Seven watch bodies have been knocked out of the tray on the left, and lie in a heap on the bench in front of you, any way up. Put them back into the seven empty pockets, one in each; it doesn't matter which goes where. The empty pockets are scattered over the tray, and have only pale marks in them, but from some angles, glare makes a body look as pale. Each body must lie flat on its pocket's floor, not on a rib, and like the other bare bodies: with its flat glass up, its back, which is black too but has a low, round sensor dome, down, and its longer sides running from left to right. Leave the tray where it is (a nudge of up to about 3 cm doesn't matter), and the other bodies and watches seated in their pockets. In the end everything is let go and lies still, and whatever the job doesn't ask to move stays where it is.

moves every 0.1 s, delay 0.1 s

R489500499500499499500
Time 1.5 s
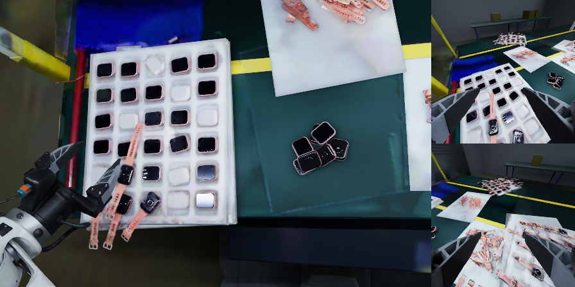C571 R601666297474557578595498533080e573656187 L400664282535556575590504456080e428652178

R478501497500498498500
R457506494500492489500
R441509491500487481500
R430512488500478473475e501486467
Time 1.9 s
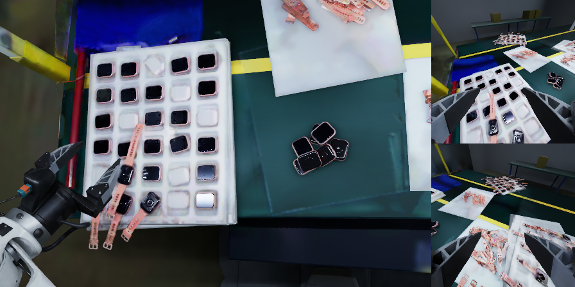C571 R586667296476561575589483542080e572654182 L400664282535556575590504456080e428652178

R429515487499473467475e519478472
R431518486498467464487
R432517487499462462500
R437517489498459463500
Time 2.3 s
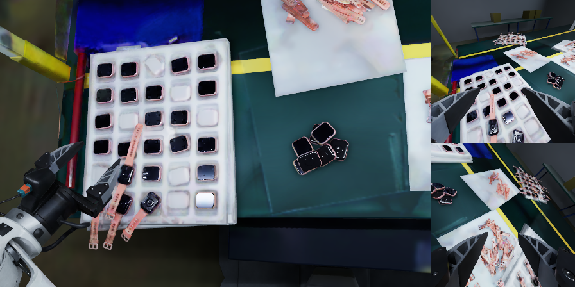C571 R557674292480575563544449574056e581647180 L400664282535556575590504456080e428652178

R439515491498457464500
R447513496500456465500
R450510500500455468500
R452509505500455471500
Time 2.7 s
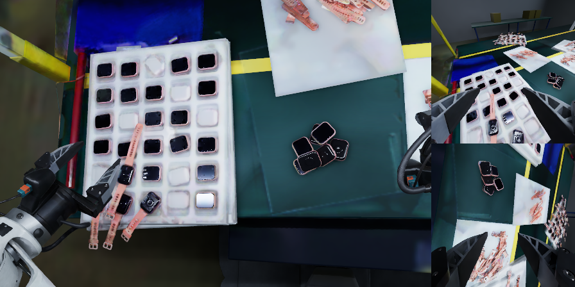C571 R532685285484589543464454581056e596642204 L400664282535556575590504456080e428652178

R448508509500454475500e475512578
R445511507498453479500e473500580
R446512507498452480500
R447515507497452483500
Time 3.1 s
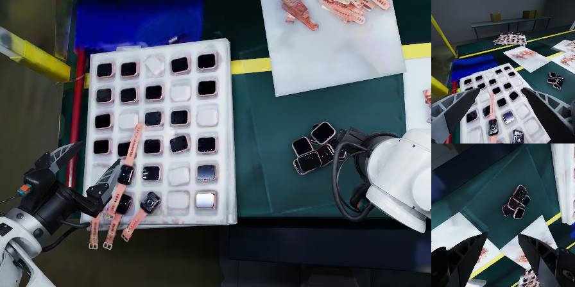C571 R510694282490596525408481536056e587643234 L400664282535556575590504456080e428652178

R448517509496451485500e454484565
R451524505495457488500e453487550
R455527504496464492500
R470524502498480496500
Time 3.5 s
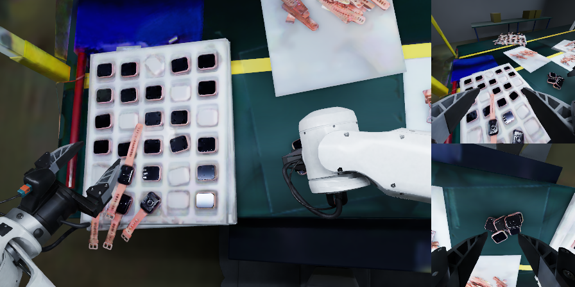C571 R492705283496599512404499474056e574638255 L400664282535556575590504456080e428652178

R484519500499493499500e483493514
R494511499e494491510
R499500505
R499498502
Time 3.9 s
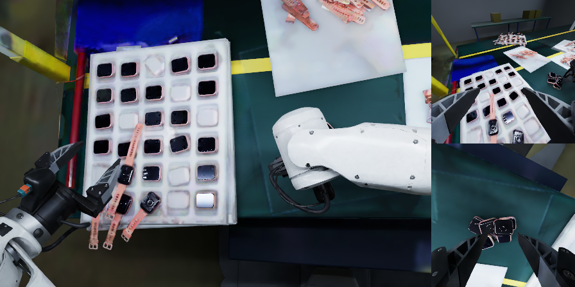C571 R488710284496599511405500468056e568637259 L400664282535556575590504456080e428652178

hold
hold
R499508499503500501500
R498516498506500502500
R500520495503500501500 Le492490488
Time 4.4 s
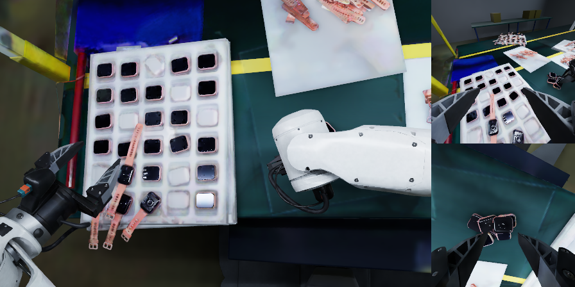C571 R488713284495598516405500468056e568637259 L400664282535556575590504456080e427651177

R501518496e499498502 Le489486484
R501513499e499494505 L500503497
R500505503
R500502502501500500478 Le491487488
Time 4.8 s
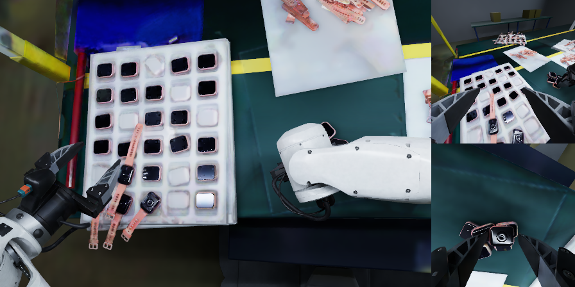C571 R488718283495599516405500468056e568637259 L400664282535557575590504456080e425648174

R500501500500500500478 Le489485485
R500500500500499500488 L501503498
R500500500500499500491e500496503
R500497500500500500491 L506500503499504500500
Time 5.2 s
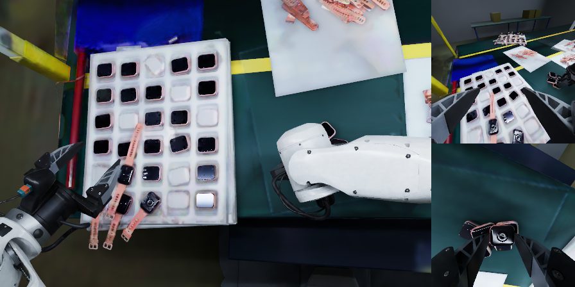C571 R488718283494598516405500467043e568637259 L400664282535557575590504456080e422646173

R500494500500500500491 L511501504497508500500
R499483501500500502490 L524503508495517500500
R499474502499500504490 L534505511493525499500e448475511
R495461508495500520490e539479497 L545505515495532496468e439471523
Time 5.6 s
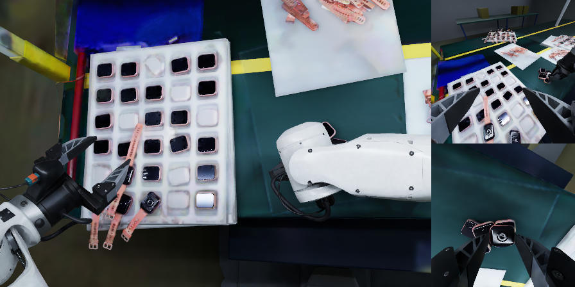C571 R487714283492599515405498468043e571635259 L407665284548560564580501440080e414643176

R492451512490500536490e561476483 L551510514495536494468
R500455520488502541490 L554509516499535490481
R502469517488502539490 L554507518502533487500e462483555
R507486510491502524490 L531505511501518491500e472480533
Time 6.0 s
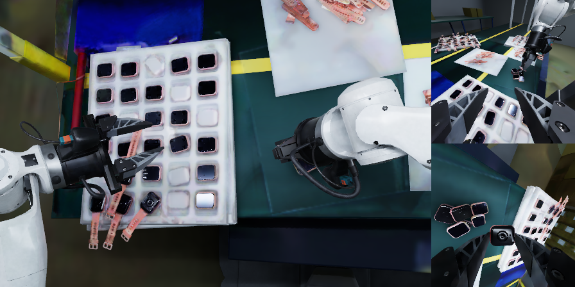C571 R479692287436577501426439470043e588629252 L432667290582551525533493406049e394636194

R504487510489501527490 L529507509502514491500
R491475511486499541490 L546507512505521484500
R493477515483500546490e488524490 L553507515506521482500e502511554
R490475514482499550490e469532499 L552505516506517482500e512516550
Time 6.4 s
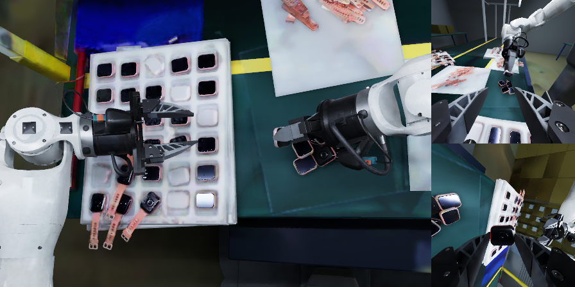C571 R478684292409541492461410480043e590632247 L448670293594534503505496400049e391636211

R487476512483497548490e455533508 L543506511504511487500
R485477511484497545490e442532514 L537504510503505491500
R485482508487497534490e448523515 L525503505501501495500
R484488504491497522490e457515513 L517502502e494493505
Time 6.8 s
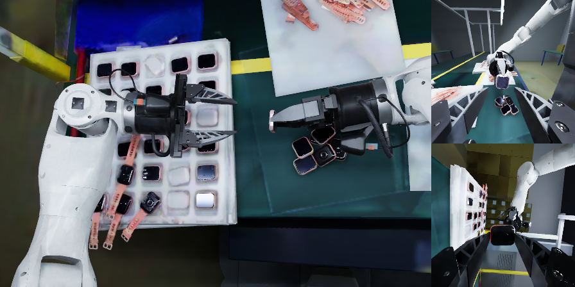C571 R475675296402487487514401496043e579640249 L463672296597522493492500400049e396641223

R486496501497499508490 L508501501e490489503
R493497500 L501502499
hold
hold
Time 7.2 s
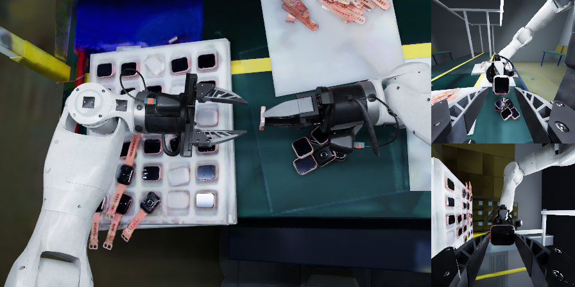C571 R471674296403480486520402499043e571643252 L465673296597522492492500400049e395640224

hold
hold
hold
hold
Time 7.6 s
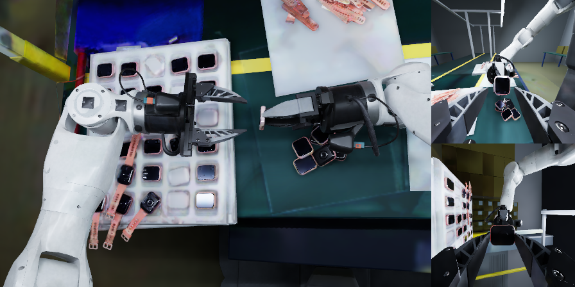C571 R471674296403480486521402499043e571643252 L465672296598521493493500400049e395640224

hold
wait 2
L508501500
L515503499501500499500
L518503498
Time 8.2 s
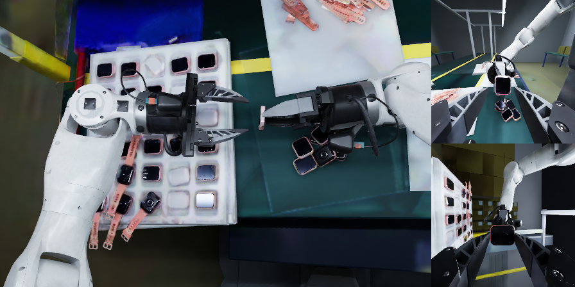C571 R471674296403480486521402499043e571643252 L468673296598521494494500400049e395640224

L517503498e496495503
L512501499e493492504
Re501495505 L506501499
Re501494506 L504499500501500500477
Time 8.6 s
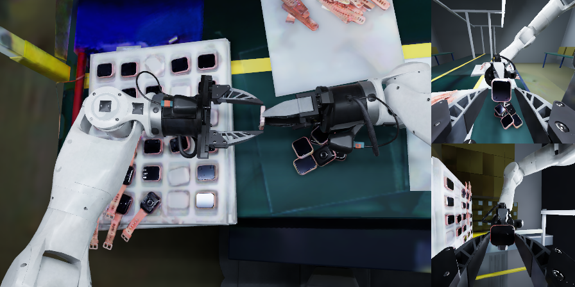C571 R471674296403479487521402499043e571643252 L472674296598520494494500400049e394639224

L502499500501500500477
L501499500500500500488e496494503
L500500500500500500490e496494503
R501501500500500500514 L500500500500501500490
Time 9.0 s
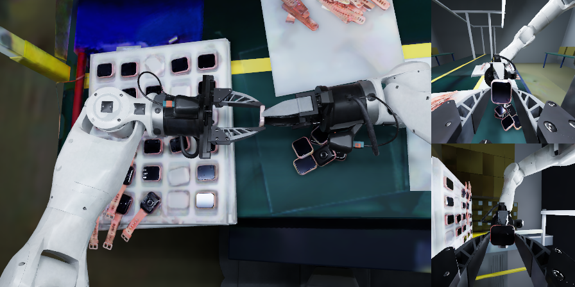C571 R471674296403480486521402498043e571642253 L473674296598520495494501400036e394638225

R501501500500500500513 L500499500500500500490
R503501501500500499509 L497498501
R505502501 L494498500
R510503501 L482498502500500502490e490486505
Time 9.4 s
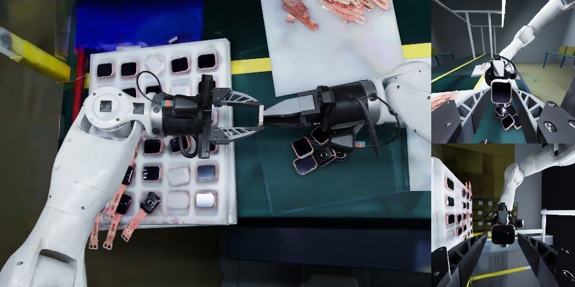C571 R472674297403480486520402498055e572641253 L472674296598520494494501400036e392636226

R513504501 L472499505500500504490e487481506
R524508502501500494500 L456506517500500515490
R534510501502500489500 L446512527500500524490
R546513501503500482500 L442513537501499529490
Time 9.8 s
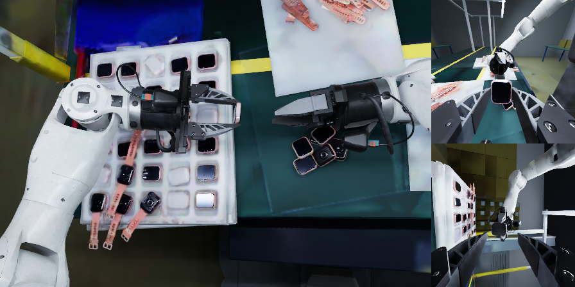C571 R481677297402487486513401497055e579637252 L455677301592539494493499400036e389630230

R553516499504500477500e547466492 L444515539501499531490
R557514500505501475500e547462490 L446516540501499532490
R557513501505501474500 L447517541501498533490
R556512500505501475500 L450519541501498533490e509484536
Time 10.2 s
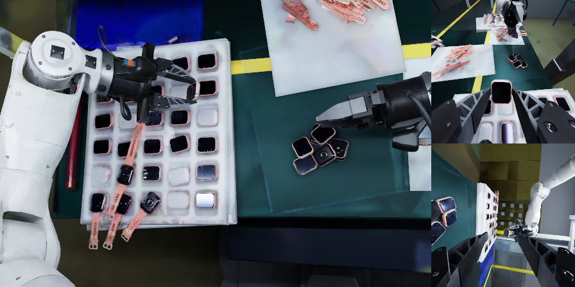C571 R501684295404524486477403492055e595626247 L432686317562578496496498400036e391624242

R555513498505500474500 L451520541501499532490e513485538
R552512498505500475500 L451524541501499532490
R548510499505501477500 L453527540501498531490
R540509498503501482500 L463528533501499525490
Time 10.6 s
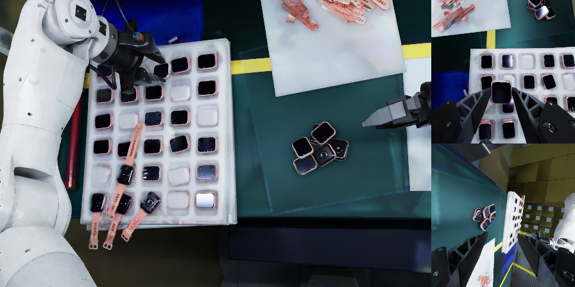C571 R522691294419558488444418487055e605615241 L411698334518598499499499400036e399621256

R532506498502500486500e510480494 L469528527500499520490
R521505498501500492500e506484499 L480523515500499511490
R513499503502500496500 L491516507500499504490
R506499502 L493508502
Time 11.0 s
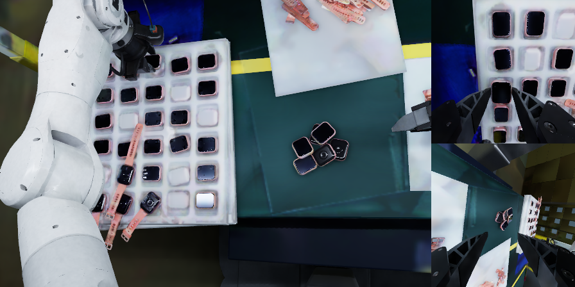C571 R531693293428568489433427486055e609609238 L403708342500600500500500400036e408621265

L498502501
L498499501
L498499501
L498499501
L498499501
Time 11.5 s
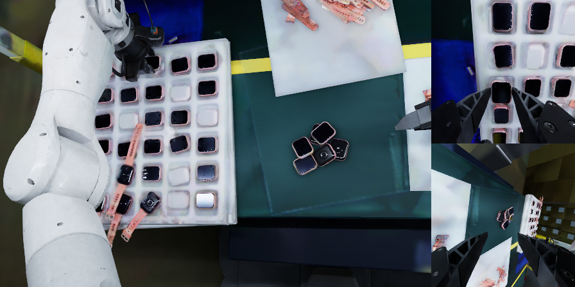C571 R532693293428569489433427486055e609609238 L402708342500600500500500400036e410622266

hold
hold
hold
L499504501501500499490
L499509501
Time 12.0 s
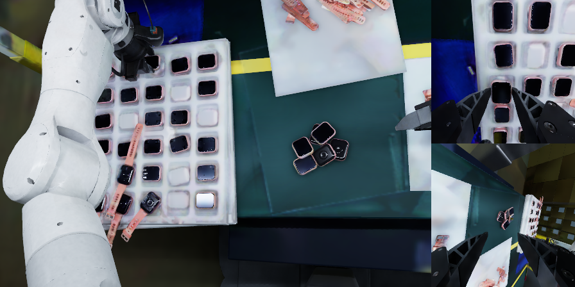C571 R532693293428569489433427486055e609609238 L402708343500600501500501400036e411622267

L501512499
L502512499
L500509498
L500505499
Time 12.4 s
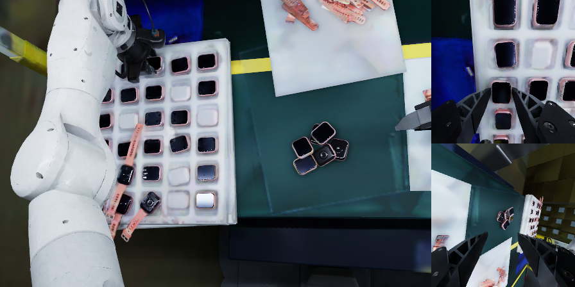C571 R532693293428569489433427486055e609609238 L402712343501600501500501400036e412622267

L500503499500499500514
hold
L501501499500500500496
L501501499500500500491
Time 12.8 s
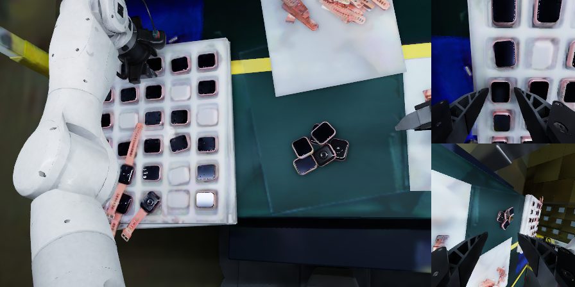C571 R532693293428569489433427486055e609609238 L402713343500600501501501400043e413623267

L500498499
L500494499
L505483497500502500500
L511475494499505499500
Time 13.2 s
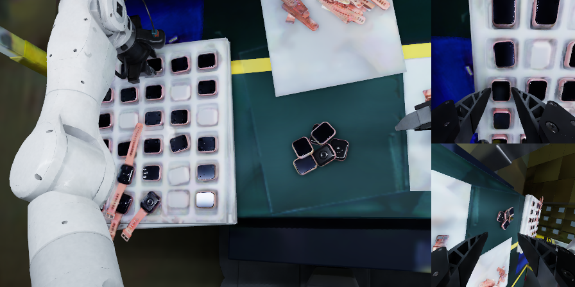C571 R532693293428569489433427486055e609609238 L403710342500600501500501400038e409622265

L532475482499513499509
L550478471499520499509
L560486464498524499500
L560491463498524499496e484494486
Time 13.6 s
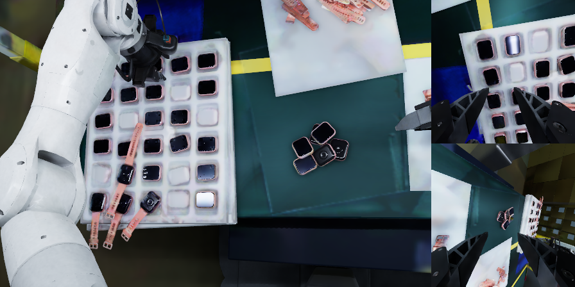C571 R532693293428569489433427486055e609609238 L419700332502600499477499403046e400621258

L561496461498525499495e490494492
L559497462499525499500
L561499463499524498500
L560502461498524499500
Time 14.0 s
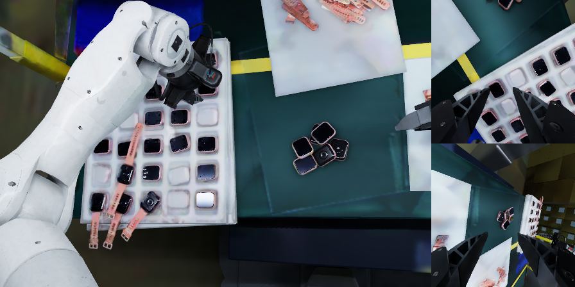C571 R532693293428569489433427486055e609609238 L444699316503600496445498416042e398621256

L562505461498524498500
L562507461498523497500
L560511461498522498500e518505515
L560514462498523498500e523505519
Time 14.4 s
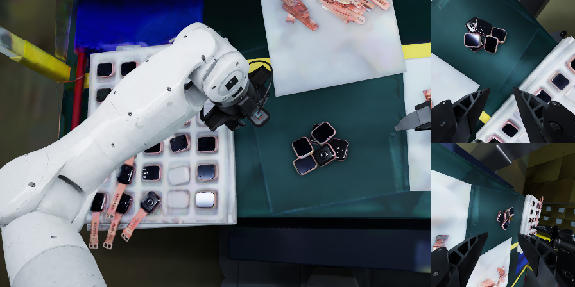C571 R532693293428569489433427486055e609609238 L468702300504600492421499439042e403625258

L550518469499519498500
L543522473500514498500
L525522481499508499500
L512520489499503500500e511501507
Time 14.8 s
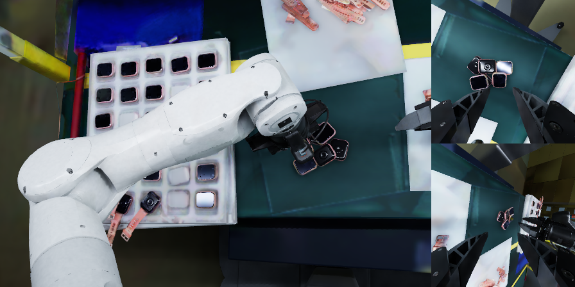C571 R532693293428569489433427486055e609609238 L486710290505599491410501457042e411628263

L503512497e505496506
L500503500
hold
hold
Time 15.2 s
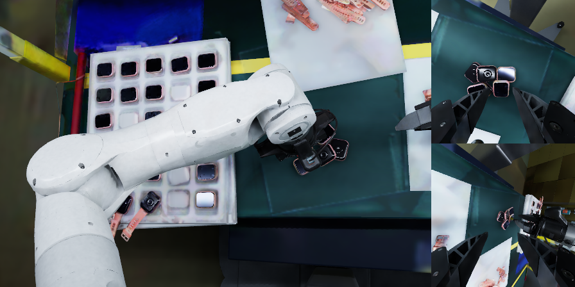C571 R532693293428569489433427486055e609609238 L486713289504599491410500457042e413628264

hold
L501507500
L502514501500501500500
L501517499
L500517498
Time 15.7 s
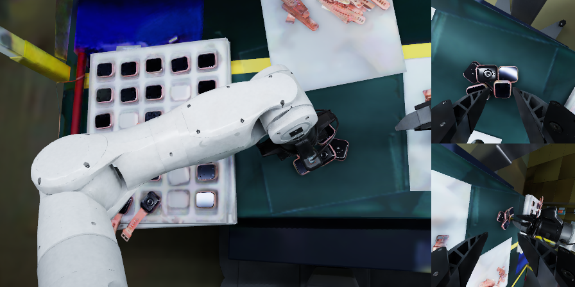C571 R532693293428569489433427486055e609609238 L487717290505599491409500458042e414629265

L499512498e504498504
L499507498e502496505
L499502501500501501483
L500501500500500500483
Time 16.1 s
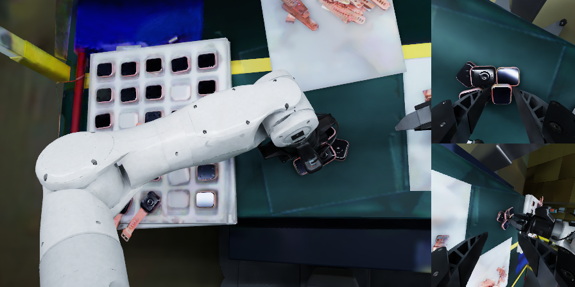C571 R532693293428569489433427486055e609609238 L487720289504599491409500458036e415629265

L500501500500500500490
L499501500500500500491
L499496500500500500491
L499492500
L495478503500498501490
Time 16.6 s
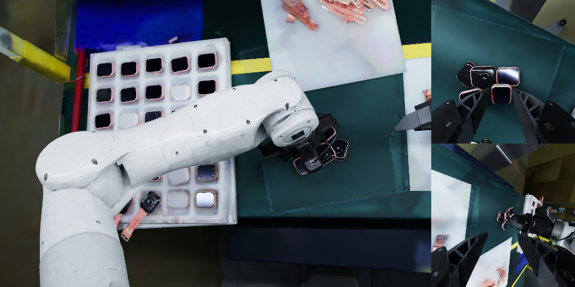C571 R532693293428569489433427486055e609609238 L487719289504599490409500458036e414627265

L491466506500495502490
L470462519502485504490e480475501
L451463528503476507490e474471497
L438472535504471510490
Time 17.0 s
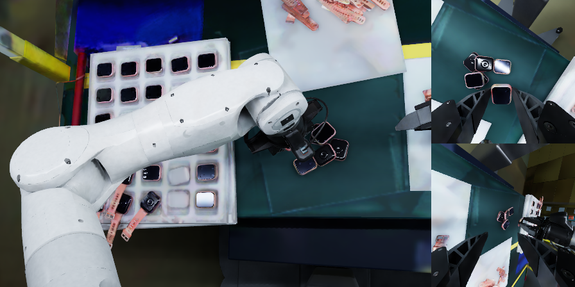C571 R532693293428569489433427486055e609609238 L474705295499600492421494440036e408621265

L438480536504469509490
L434489536504468509490
L433494537505468509490
L433500535506469508490
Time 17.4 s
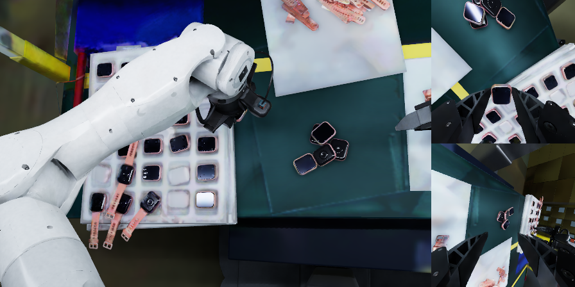C571 R532693293428569489433427486055e609609238 L449700310489599495457491410036e401615262

L433503535507469508490
L440510531506473507490e499497500
L448516527505477506490e503501503
L466517517503487504490
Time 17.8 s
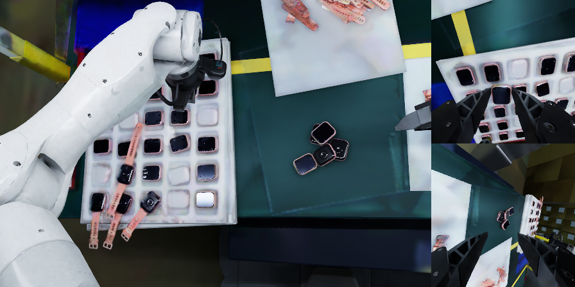C571 R532693293428569489433427486055e609609238 L424704325480598499496498400036e399614261

L483518507501495501490
L495512501
L499504499
hold
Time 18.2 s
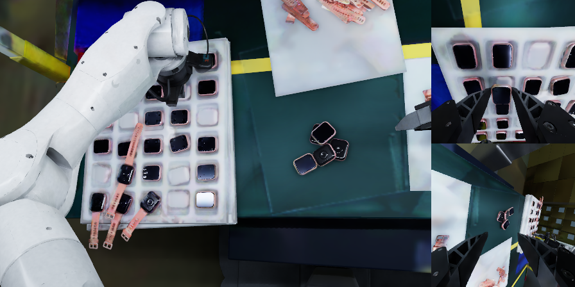C571 R532693293428569489433427486055e609609238 L420708327479598499500499400036e401616262

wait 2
L501505500
L501510500501501501490
L500511499
L500511498
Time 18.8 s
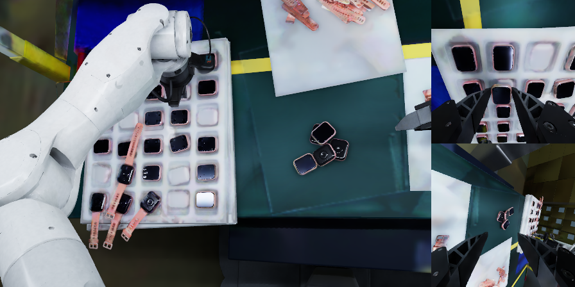C571 R532693293428569489433427486055e609609238 L421711327479598500499500400036e402617262

L499508499
L499505499
L499502500500500500514
hold
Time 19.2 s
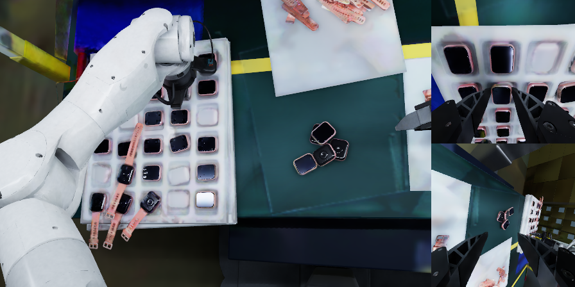C571 R532693293428569489433427486055e609609238 L420713327479598500499500400039e402618262

L500501500500500500496
L500501500500500500491
L500497499
L500494499
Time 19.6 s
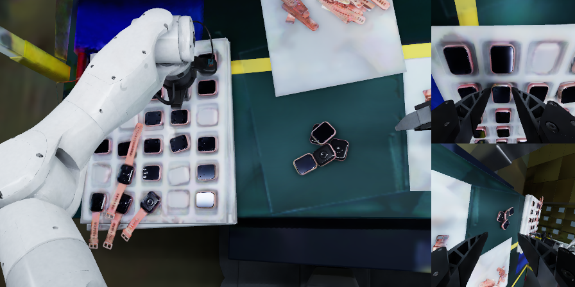C571 R532693293428569489433427486055e609609238 L421713326479598500499500400038e402617262

L503483498501499499500
L506474497501499498500
L526472486504495490508
L545474475508492484508
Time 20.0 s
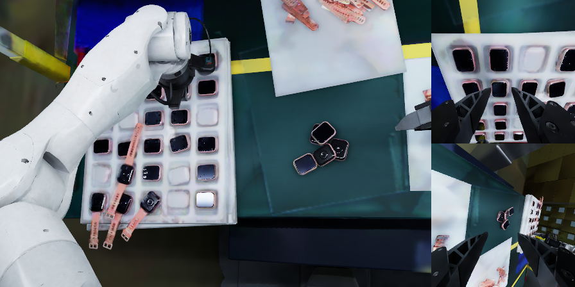C571 R532693293428569489433427486055e609609238 L426704323485599502504502400042e397616258

L553484466508491482500
L556491462507491480500
L556497460506491480500
L556500460505491480500
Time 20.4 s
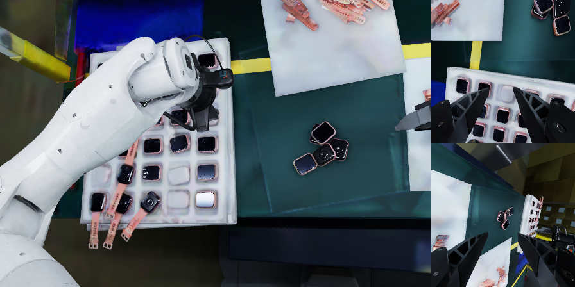C571 R532693293428569489433427486055e609609238 L448699310513598513521510403045e389618245

L557505458503491480500
L555508458503491480500
L555514458502492480500
L554518458501492480500
